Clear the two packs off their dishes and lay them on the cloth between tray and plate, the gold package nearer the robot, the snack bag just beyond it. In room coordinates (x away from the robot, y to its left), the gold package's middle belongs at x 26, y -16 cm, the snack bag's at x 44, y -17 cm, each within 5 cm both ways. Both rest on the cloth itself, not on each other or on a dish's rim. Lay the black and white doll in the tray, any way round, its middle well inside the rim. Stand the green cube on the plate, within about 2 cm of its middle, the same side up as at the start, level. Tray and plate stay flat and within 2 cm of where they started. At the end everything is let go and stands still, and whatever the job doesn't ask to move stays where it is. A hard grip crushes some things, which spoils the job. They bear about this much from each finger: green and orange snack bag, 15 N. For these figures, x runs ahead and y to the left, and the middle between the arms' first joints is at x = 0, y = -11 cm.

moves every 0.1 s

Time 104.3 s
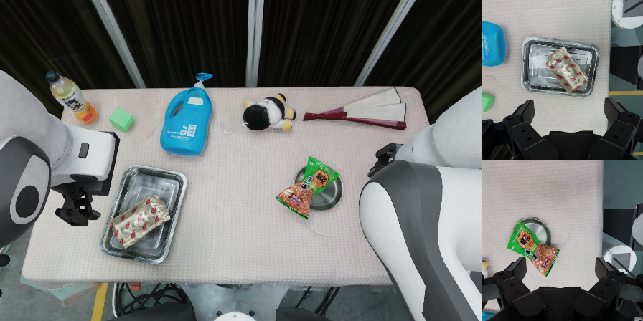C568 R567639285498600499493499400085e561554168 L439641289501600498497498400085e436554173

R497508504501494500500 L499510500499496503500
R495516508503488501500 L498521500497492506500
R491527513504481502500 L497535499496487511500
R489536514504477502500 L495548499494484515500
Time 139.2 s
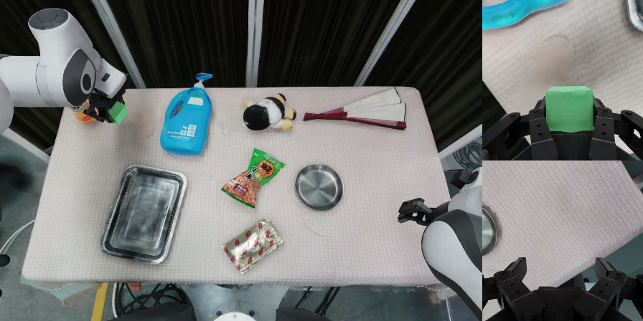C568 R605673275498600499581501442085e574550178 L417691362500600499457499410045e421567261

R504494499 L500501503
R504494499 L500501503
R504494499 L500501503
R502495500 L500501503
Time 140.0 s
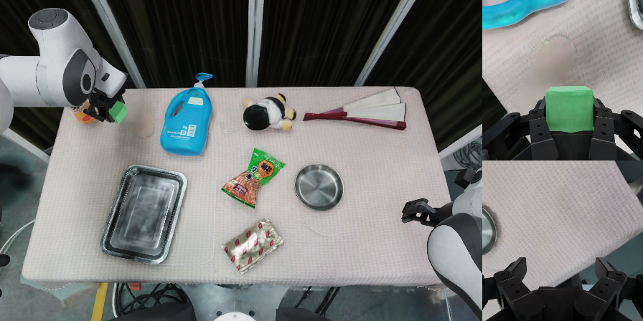C568 R606671275499600500582501443085e575551176 L417691362500600500457500410045e421567261

hold
hold
hold
hold
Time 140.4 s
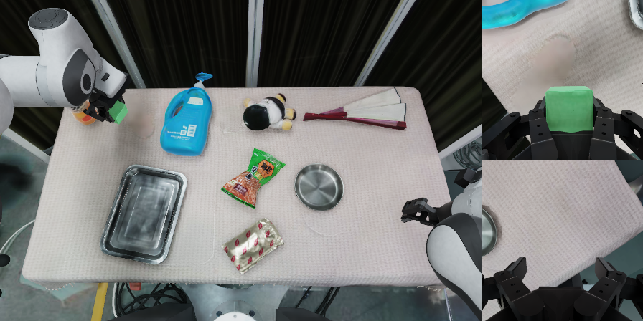C568 R606671275500600500582500442085e576551176 L417691362500600500457500410045e421567261

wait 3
L511497497
L521494494
L534489489
L542485483
L545481478
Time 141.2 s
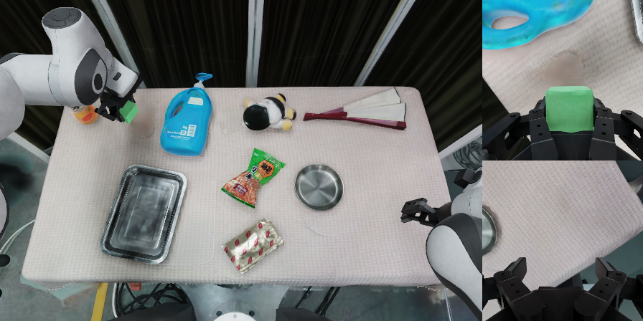C568 R606671275499600500582500442085e576551176 L426690362502600500455501411045e424567260

L545477474
L543476472500497502490
L541476470500497502490
L529481474500497502490
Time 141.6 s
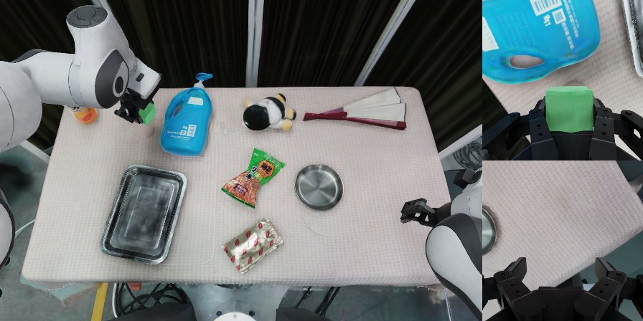C568 R606671275499600500582500442085e576551176 L441686358502600500455501411045e429563257

L529483473500497502490
L531484473499497502490
L537484472499497502490
L530486476499497502490
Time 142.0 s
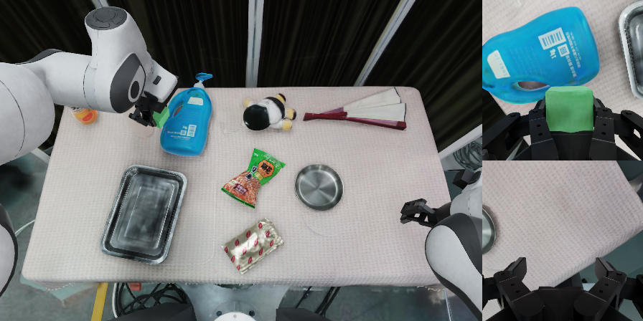C568 R606672275499600499582500442085e575551176 L451682354502600500455501411045e433560253

R501499501 L532486475499497502490
R501499501 L532487474499497502490
L536486471499497502490
L528488474499498503490
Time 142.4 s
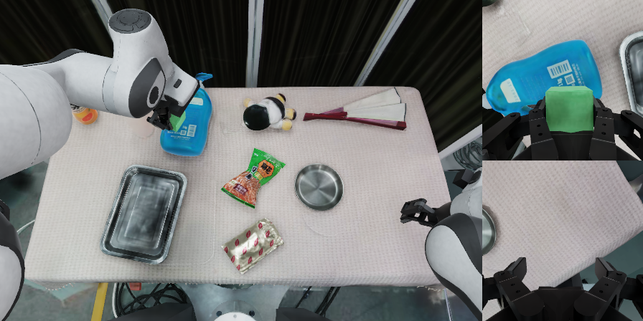C568 R606671275500600500582500442085e575551176 L463680350502600501455502411045e436558251

L529488473499498503490
L531489473499497503490
L535489472499497503490
L527490474499497503490
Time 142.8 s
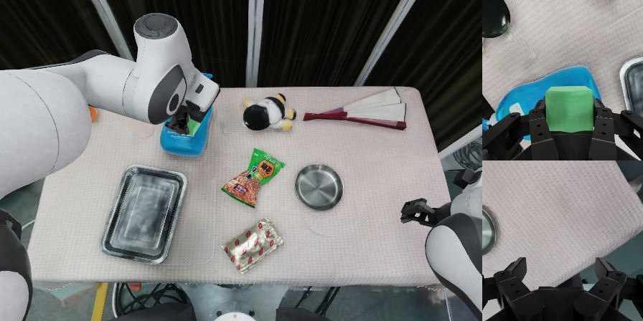C568 R606671275500600500582500442085e575551176 L475679346502600501455502411045e439557249

L528491474499497503490
L529492474499497503490
L533492472499497503490
L526493475499497503490
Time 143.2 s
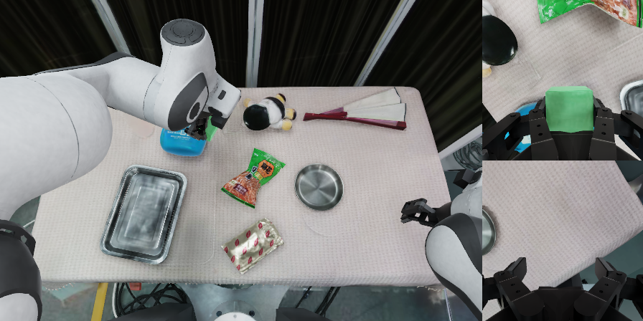C568 R606671275500600500582500442085e575551176 L484678343503600501455502411045e442556248

L527493475499498503490
L528494475499498503490
L532494474499497503490
L524495477500497503490
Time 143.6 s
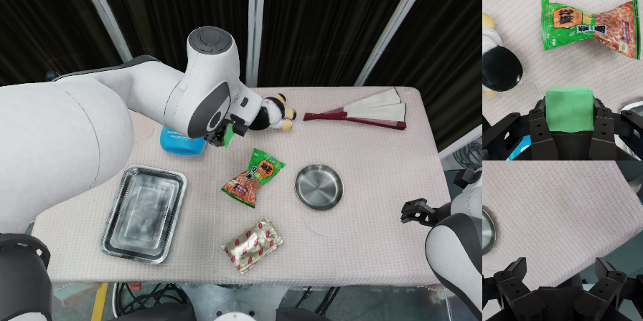C568 R606671275500600500582500442085e575551176 L496678338503600500455501411045e445556247

L527496478500497503490
L528497479500498504490
L532498478500498504490
L525499482500498504490
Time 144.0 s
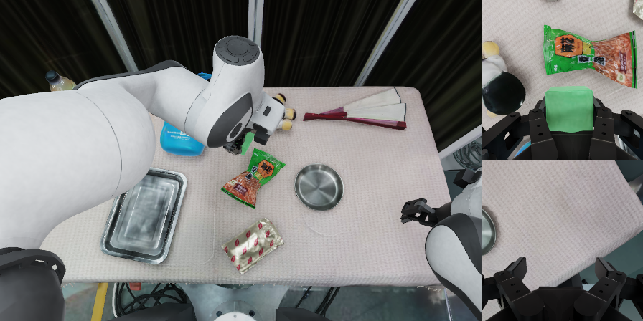C568 R606671275500600500582500442085e575551176 L508677332504600500456501410045e448556246

L527500484500498504490
L529502486500498504490
L534504486500498504490
L528505490500499504490
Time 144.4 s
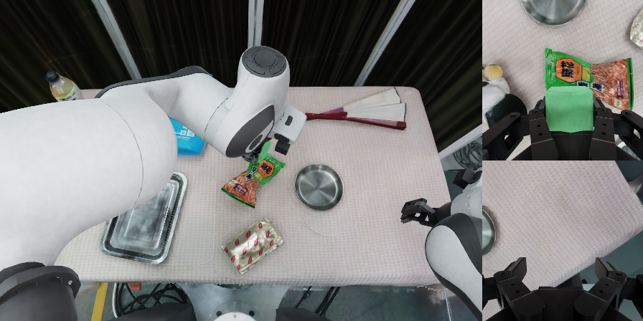C568 R606671275500600500582500442085e575551176 L519677326504600500456501410045e451557246

L531507490500499504490
L533509490500499504490
L537510490500499504490
L530509492500499504490
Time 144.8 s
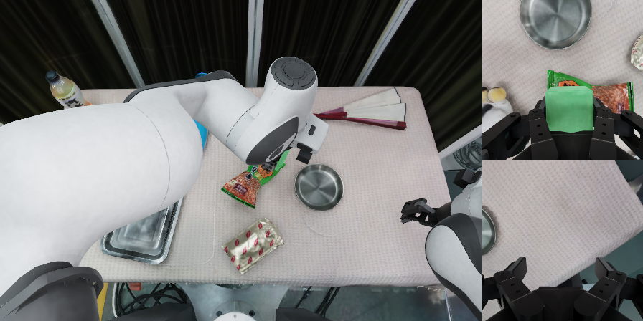C568 R606671275500600500582500442085e575551176 L530678322503600500456501410045e455558248

L532510492500499504490
L533511492500498504490
L537512491501498504490
L530510493501498504490
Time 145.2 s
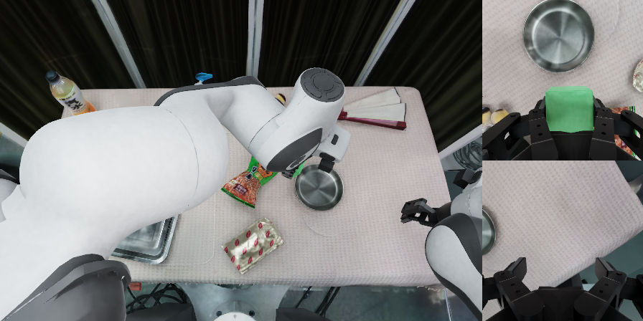C568 R606671275500600500582500442085e575551176 L541681318503600499456501410045e459561250

L532511493501499504490
L533512493501499504490
L537513493501498504490
L529511495501498504490
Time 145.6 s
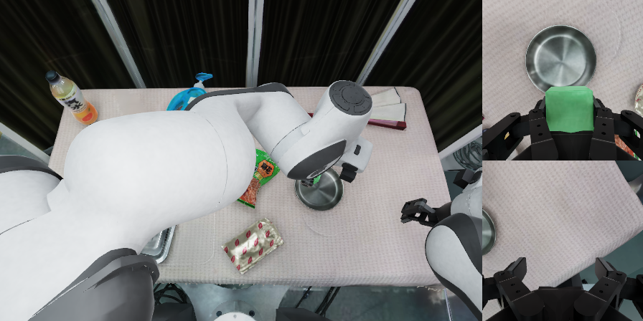C568 R606671275500600500582500442085e575551176 L552683313503600498456500410045e464565253

L528519496501498504490
L526525498502498504490
L522526500502498504490
L517530502502499504490
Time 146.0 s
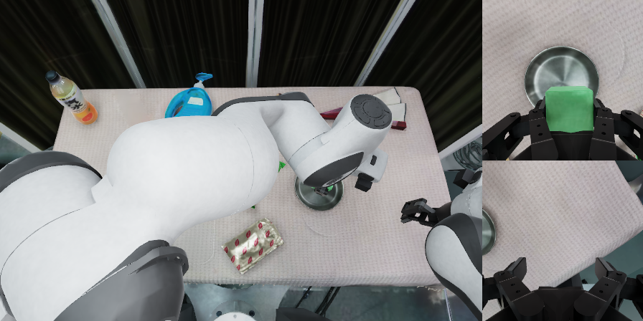C568 R606671275500600500582500442085e575551176 L560689310503600497456499410045e469570256

L511531505502499503490
L506529508503498503490
L503526509503498502490
L502521509504498502490
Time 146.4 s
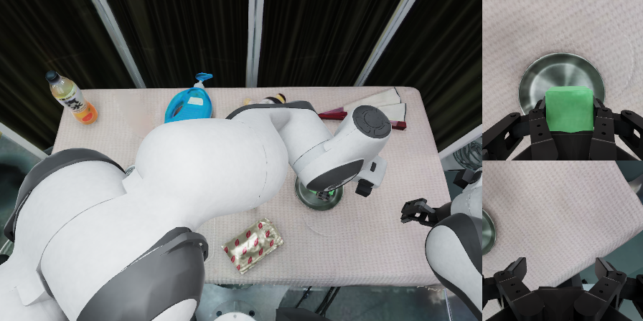C568 R606671275500600500582500442085e575551176 L562697309502600496456497410045e473574259

L501517508504499502490
L501511508504499502490
L501509508504499502490
L501509508504498502490
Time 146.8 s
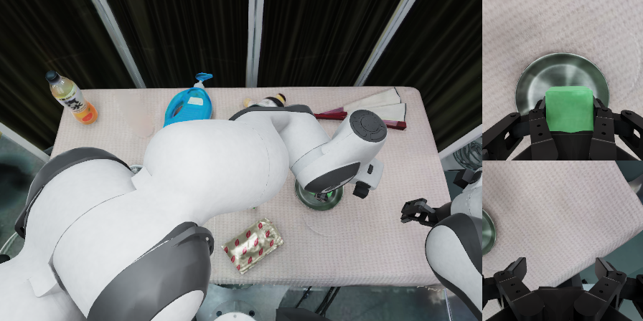C568 R606671275500600500582500442085e575551176 L562700309502600496456498410045e474576260

L501510508504498502490
L501512507504498502490
L501511507504499502490
L501508507504499502490
